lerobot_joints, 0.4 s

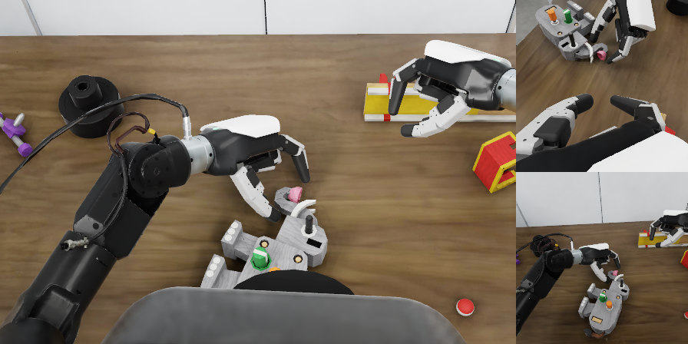R joints -67 -47 87 22 35 -9 8, 527 -149 120, -26 69 -67, 93 37 2, 22, tips -5 121 181, -4 161 177, -14 122 115, -33 124 111, -52 127 109. L joints -31 13 -26 23 20 0 -41, 471 2 32, -44 -56 -70, 81 -58 -5, 60, tips 9 100 184, 8 180 179, 17 123 114, 36 124 110, 55 127 108. Camera -5 -6 864, 52 5 -85, 0 -100 -6
{"right_j1.pos": -66.8, "right_j2.pos": -47.4, "right_j3.pos": 87.0, "right_j4.pos": 21.9, "right_j5.pos": 34.8, "right_j6.pos": -9.0, "right_j7.pos": 7.7, "right_grip.pos": 21, "right_thumb_x.pos": -5.4, "right_thumb_y.pos": 121.4, "right_thumb_z.pos": 181.3, "right_index_x.pos": -4.5, "right_index_y.pos": 161.4, "right_index_z.pos": 177.1, "right_middle_x.pos": -14.1, "right_middle_y.pos": 122.2, "right_middle_z.pos": 114.7, "right_ring_x.pos": -33.3, "right_ring_y.pos": 124.1, "right_ring_z.pos": 111.3, "right_little_x.pos": -52.2, "right_little_y.pos": 127.4, "right_little_z.pos": 108.8, "left_j1.pos": -30.7, "left_j2.pos": 12.9, "left_j3.pos": -25.5, "left_j4.pos": 23.0, "left_j5.pos": 20.2, "left_j6.pos": -0.3, "left_j7.pos": -41.5, "left_grip.pos": 58, "left_thumb_x.pos": 9.4, "left_thumb_y.pos": 100.0, "left_thumb_z.pos": 184.4, "left_index_x.pos": 7.8, "left_index_y.pos": 179.9, "left_index_z.pos": 179.0, "left_middle_x.pos": 17.2, "left_middle_y.pos": 123.4, "left_middle_z.pos": 114.3, "left_ring_x.pos": 35.6, "left_ring_y.pos": 123.9, "left_ring_z.pos": 110.3, "left_little_x.pos": 54.9, "left_little_y.pos": 127.1, "left_little_z.pos": 107.5}

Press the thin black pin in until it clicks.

{"right_j1.pos": -66.8, "right_j2.pos": -47.4, "right_j3.pos": 87.0, "right_j4.pos": 21.9, "right_j5.pos": 34.8, "right_j6.pos": -9.0, "right_j7.pos": 7.7, "right_grip.pos": 27, "right_thumb_x.pos": -5.4, "right_thumb_y.pos": 122.1, "right_thumb_z.pos": 181.0, "right_index_x.pos": -4.5, "right_index_y.pos": 160.9, "right_index_z.pos": 176.9, "right_middle_x.pos": -14.1, "right_middle_y.pos": 122.2, "right_middle_z.pos": 114.7, "right_ring_x.pos": -33.3, "right_ring_y.pos": 124.1, "right_ring_z.pos": 111.3, "right_little_x.pos": -52.2, "right_little_y.pos": 127.4, "right_little_z.pos": 108.8, "left_j1.pos": -30.1, "left_j2.pos": 12.2, "left_j3.pos": -26.2, "left_j4.pos": 23.0, "left_j5.pos": 21.0, "left_j6.pos": 0.2, "left_j7.pos": -41.0, "left_grip.pos": 52, "left_thumb_x.pos": 9.4, "left_thumb_y.pos": 100.3, "left_thumb_z.pos": 184.4, "left_index_x.pos": 7.8, "left_index_y.pos": 179.8, "left_index_z.pos": 179.0, "left_middle_x.pos": 17.1, "left_middle_y.pos": 123.4, "left_middle_z.pos": 114.3, "left_ring_x.pos": 35.6, "left_ring_y.pos": 123.9, "left_ring_z.pos": 110.3, "left_little_x.pos": 54.9, "left_little_y.pos": 127.1, "left_little_z.pos": 107.5}
